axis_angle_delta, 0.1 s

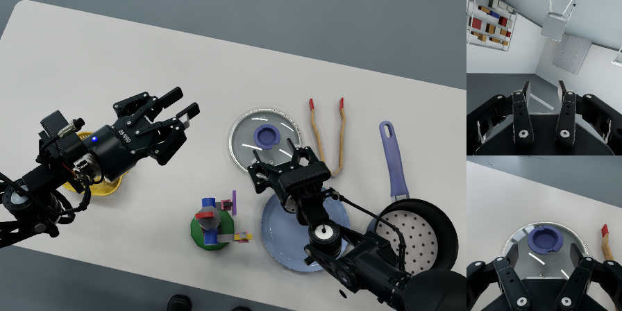R 501 -56 67, 75 43 -50, 50 -87 0, 76. L 457 99 350, 76 -64 -9, 59 74 -34, 45. Camera 205 -28 992, 27 5 -96, 19 -98 0

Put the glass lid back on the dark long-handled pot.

right position: 1.7 0.7 -1.0; rotation: 0.72 -0.10 -0.68 0.2; gripper: 7.7
left position: 0.0 0.0 0.0; gripper: 4.7
